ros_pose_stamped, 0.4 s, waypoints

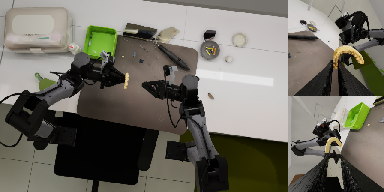R 244 -82 207, 17 96 -22, 26 -26 -93, 31. L 264 10 170, -2 -99 -15, -76 -8 65, 13. Camera 49 -103 1337, 13 2 -99, 13 -99 0
right_pose: {position: {x: 0.2439, y: -0.0823, z: 0.2068}, orientation: {x: -0.780, y: -0.052, z: -0.150, w: 0.606}}
right_gripper: {position: 0.0307}
left_pose: {position: {x: 0.2636, y: 0.0099, z: 0.1696}, orientation: {x: 0.687, y: -0.321, z: 0.265, w: 0.596}}
left_gripper: {position: 0.0133}

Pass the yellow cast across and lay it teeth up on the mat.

right_pose: {position: {x: 0.2479, y: -0.1480, z: 0.1702}, orientation: {x: -0.858, y: -0.062, z: -0.240, w: 0.449}}
right_gripper: {position: 0.0356}
left_pose: {position: {x: 0.2569, y: 0.0264, z: 0.1286}, orientation: {x: 0.798, y: -0.363, z: 0.199, w: 0.437}}
left_gripper: {position: 0.0000}
